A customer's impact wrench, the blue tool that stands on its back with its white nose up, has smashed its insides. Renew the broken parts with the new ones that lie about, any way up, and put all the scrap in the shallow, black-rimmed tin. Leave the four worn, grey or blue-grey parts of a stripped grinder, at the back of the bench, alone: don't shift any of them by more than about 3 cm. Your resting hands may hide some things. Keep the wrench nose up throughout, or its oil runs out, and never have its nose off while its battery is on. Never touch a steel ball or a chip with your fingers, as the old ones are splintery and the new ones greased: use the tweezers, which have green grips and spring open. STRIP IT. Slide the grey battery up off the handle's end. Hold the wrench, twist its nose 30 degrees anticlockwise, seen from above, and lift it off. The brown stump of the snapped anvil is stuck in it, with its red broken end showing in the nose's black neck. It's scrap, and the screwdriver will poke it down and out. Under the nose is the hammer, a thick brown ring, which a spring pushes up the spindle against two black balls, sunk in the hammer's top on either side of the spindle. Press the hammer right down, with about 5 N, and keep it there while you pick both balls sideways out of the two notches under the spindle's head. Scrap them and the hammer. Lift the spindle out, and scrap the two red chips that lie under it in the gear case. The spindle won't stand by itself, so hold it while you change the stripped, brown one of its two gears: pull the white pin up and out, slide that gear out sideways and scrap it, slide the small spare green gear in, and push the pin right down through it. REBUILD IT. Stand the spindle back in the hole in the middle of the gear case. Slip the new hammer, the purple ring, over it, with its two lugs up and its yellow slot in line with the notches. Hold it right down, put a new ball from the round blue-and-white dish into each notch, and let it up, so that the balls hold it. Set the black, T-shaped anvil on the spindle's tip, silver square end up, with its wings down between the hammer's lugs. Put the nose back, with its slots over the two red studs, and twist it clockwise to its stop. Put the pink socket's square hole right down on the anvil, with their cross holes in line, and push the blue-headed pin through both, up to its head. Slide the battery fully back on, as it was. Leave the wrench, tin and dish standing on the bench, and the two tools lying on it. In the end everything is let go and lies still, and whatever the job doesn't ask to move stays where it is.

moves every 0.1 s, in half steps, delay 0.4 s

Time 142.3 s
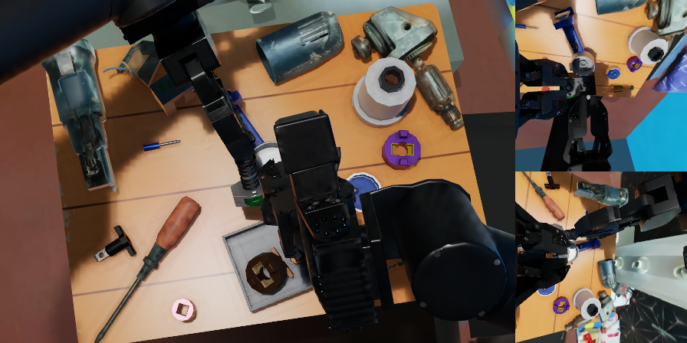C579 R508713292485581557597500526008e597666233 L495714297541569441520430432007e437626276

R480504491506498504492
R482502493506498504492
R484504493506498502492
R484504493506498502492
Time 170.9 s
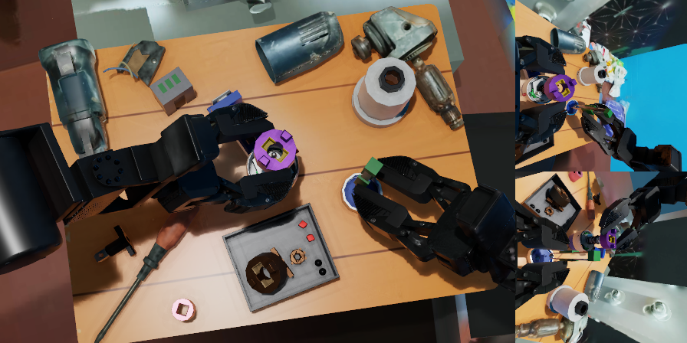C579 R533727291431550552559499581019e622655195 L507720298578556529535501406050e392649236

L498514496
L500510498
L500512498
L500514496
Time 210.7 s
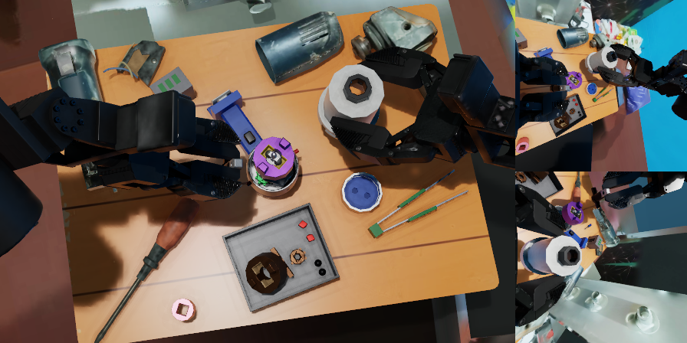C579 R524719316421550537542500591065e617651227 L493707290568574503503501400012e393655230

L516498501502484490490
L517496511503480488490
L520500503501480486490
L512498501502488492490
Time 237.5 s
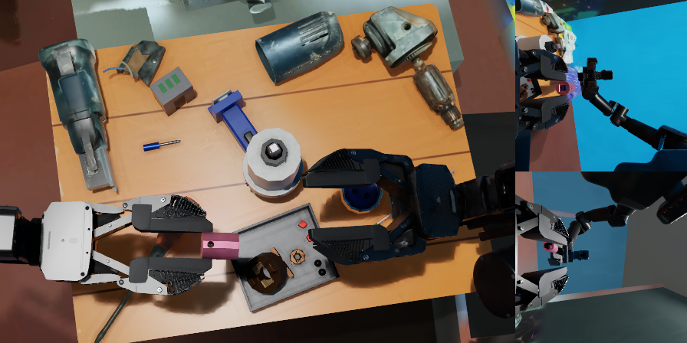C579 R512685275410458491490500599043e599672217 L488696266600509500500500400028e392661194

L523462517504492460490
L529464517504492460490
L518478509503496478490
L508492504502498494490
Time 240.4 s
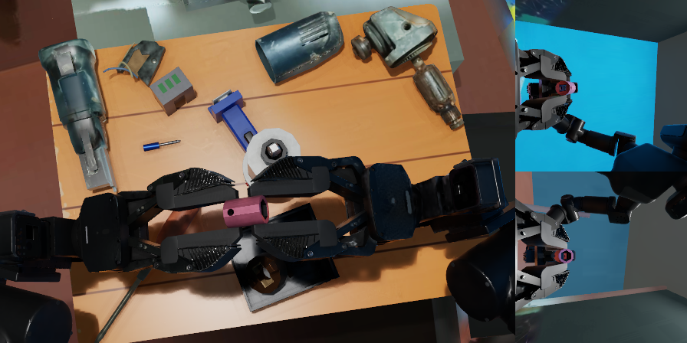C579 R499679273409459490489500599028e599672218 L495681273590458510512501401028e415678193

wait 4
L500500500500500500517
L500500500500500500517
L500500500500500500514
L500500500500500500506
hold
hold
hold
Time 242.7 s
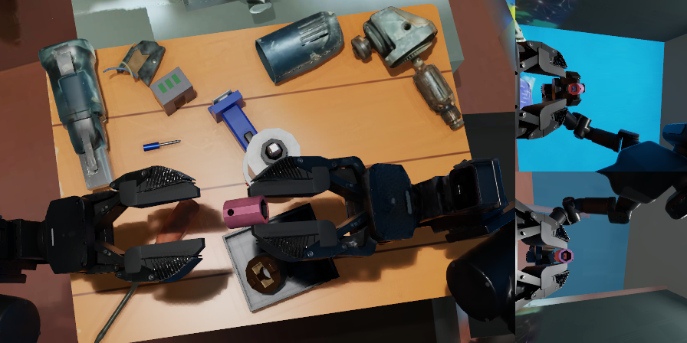C579 R499679273409459490489500599028e599672218 L485688273593466511512500401043e410675193

L467548533496498538500
L470546535496498538494
L470546537496498540494
L472548535496498538490
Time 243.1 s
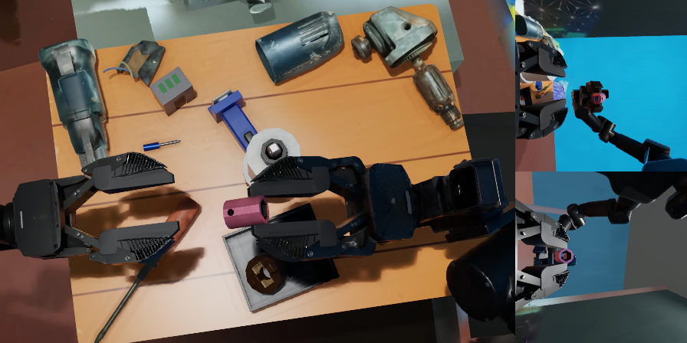C579 R499679273409459490489500599028e599672218 L478699279599494514514500401043e400669195

L472546535496498538493
L474548535494498538492
L474546535494498538495
L476546537496498538494
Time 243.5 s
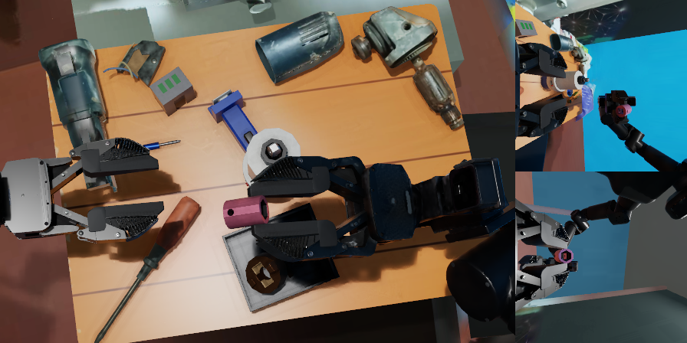C579 R499679273409459490489500599028e599672218 L472708285597518516516499401039e394664198

L476546537496498538500
L478548537494498538500
L480546537494498536500
L491524524497500522500
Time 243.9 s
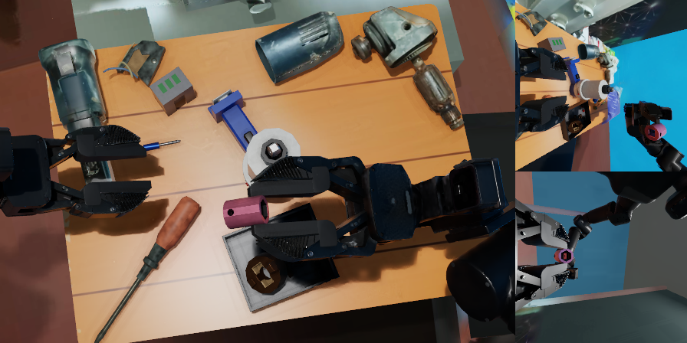C579 R499679273409459490489500599028e599672218 L466719291588545516518499402031e389659204

L495520520499500518500
L491528520497498522500
L493528520497498522500
L499514516499500512500
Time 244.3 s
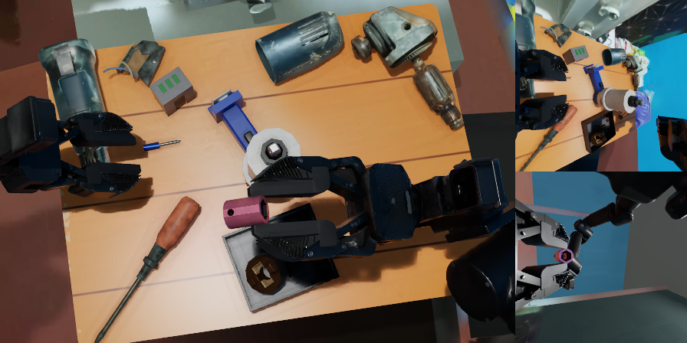C579 R499679273409459490489500599028e599672218 L461731298571569514520499402027e390658212

L501512512498500510500
L496516510497498512500
L498516510498500510500
L500510510498500508500
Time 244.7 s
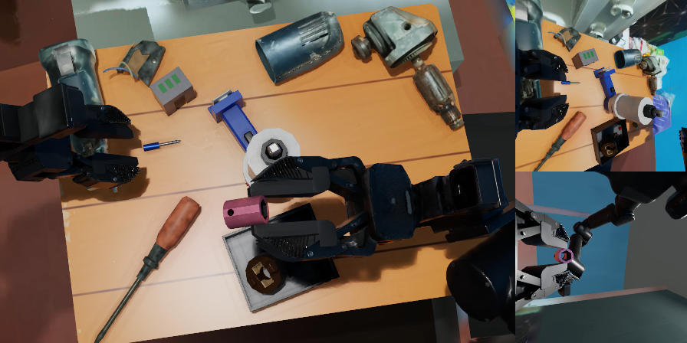C579 R499679273409459490489500599028e599672218 L459736302561578514522500402027e392659217

L498512508498500508500
L500510508498500508500
L500510506498500508500
L500508506498500506500
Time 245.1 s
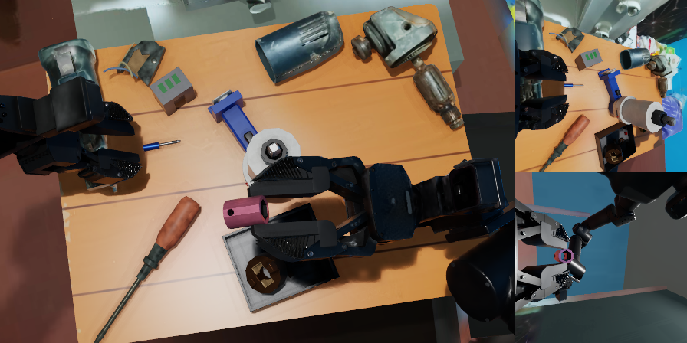C579 R499679273409459490489500599028e599672218 L458739303555582513522500402027e393660220

L500504504
L498502504
hold
hold
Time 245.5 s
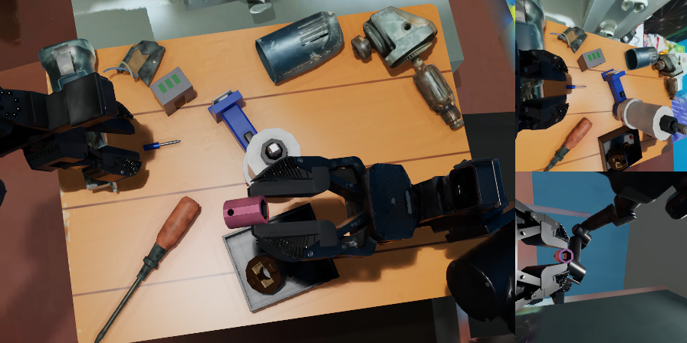C579 R499679273409459490489500599028e599672218 L458742304550586511522500402027e395661223

hold
hold
R502498510501494486490 L508514504
R505496522505490470490 L514532503
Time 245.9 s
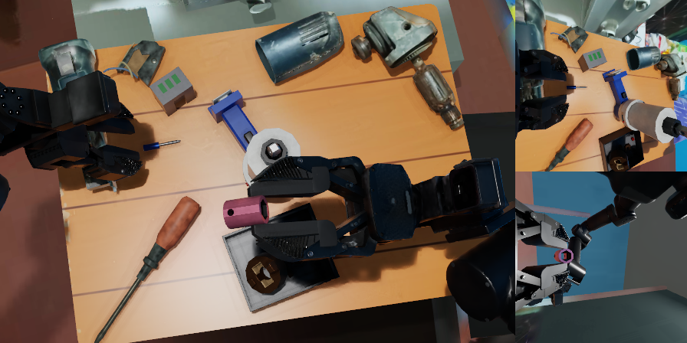C579 R499679273409459490489500599028e599672218 L458742305549586511522500403027e396661223

R511498534508488464490 L518540501
R509506532508486464490 L514538503
R507516530508486464490 L512528503
R509516530510486464490 L508522504
R509518530510486464490 L504512502502500500473
R509518530510488466490 L500504502502500500473
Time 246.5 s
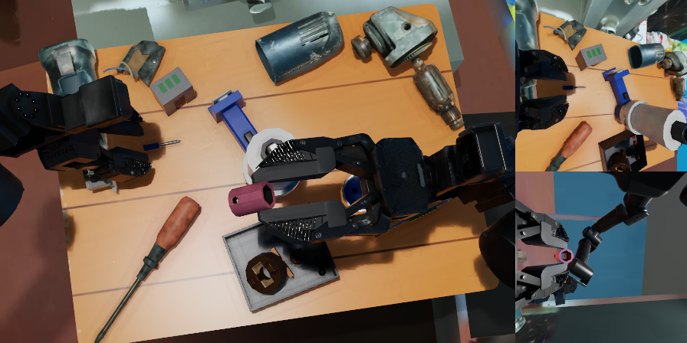C579 R500680277404478483482500598028e606665224 L461748305549586511522500402027e399664224

R507518530512488465490 L500500500500500500480
R509522528512486465490 L498500500500500500492
R507520530514486465490 L498500500500500500492
R507524530514488465490 L498500500500500500492
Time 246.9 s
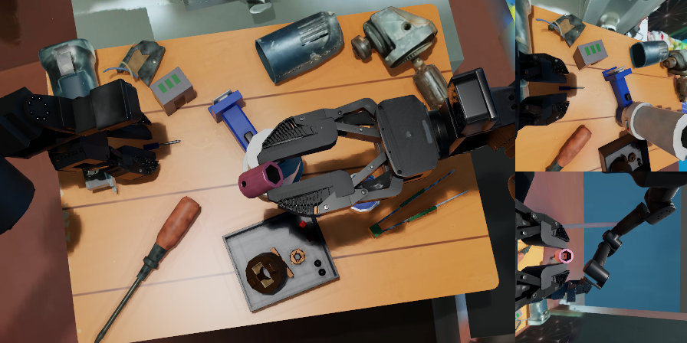C579 R501684282404502474474500596028e608658232 L462752306549586511522500402020e401666225

R507524530514488465490e480478539
R505524528514486465490e476482537
R501510520509492482490
R501508518509494484490
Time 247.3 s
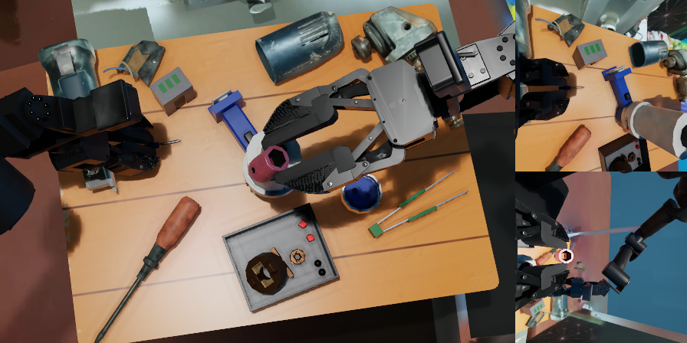C579 R503690288412532466464500593028e607650241 L462752306549586511522500402008e401666225

R507520514509494480490
R501514514509492482490
R500510508505494488490
R498508506506496490490
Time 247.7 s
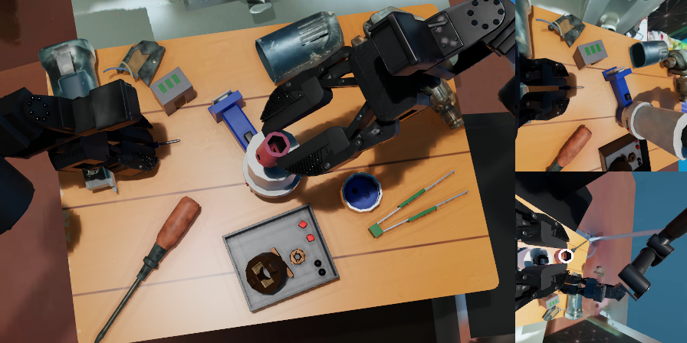C579 R504695292422551463457499590028e603647247 L462752306549586511522500402008e401666225

R500512506505496488490
R496510504507496488490
R496510502508496490490
R498510502508494490490
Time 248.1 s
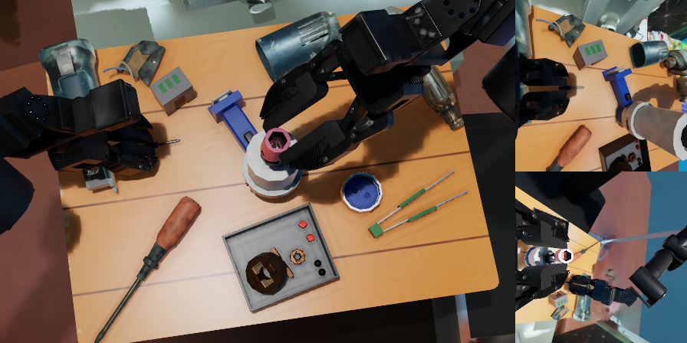C579 R505698294430561463453500588028e601645251 L462752306549586511522500402008e401666225

R498510502506496490490
R498502502502498494490
hold
hold
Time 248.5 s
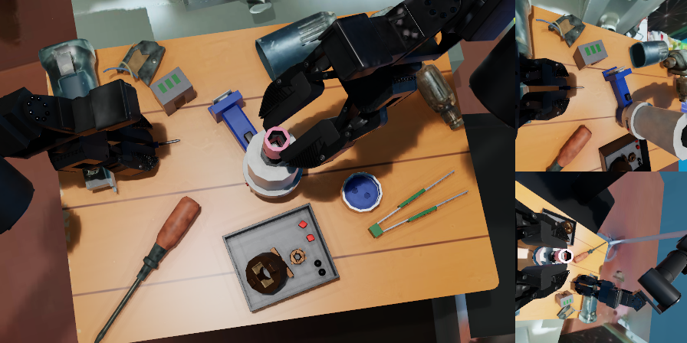C579 R505700295436569464451499587028e600643252 L462752306549586511522500402008e401666225

hold
hold
L500482500
L500464500
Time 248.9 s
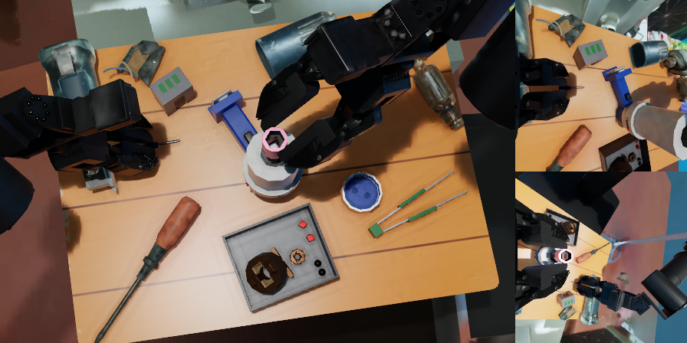C579 R504701295439571465449500586028e599642253 L462752306549586511522500402009e401666225

L514432491500494500492
L525412477500486500492
L544406464502484500492
L552412454502482500492
L564414447502482498492
L568416449502482498492
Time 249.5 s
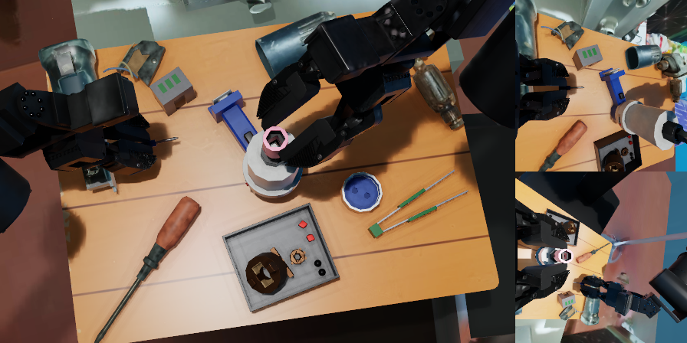C579 R504701296439571465449500586028e599642254 L463743304548587512526500403009e399664224

L572420451502482498492
L576424455502482498492
L559450475504492494492
L530476493500496500492e482470547
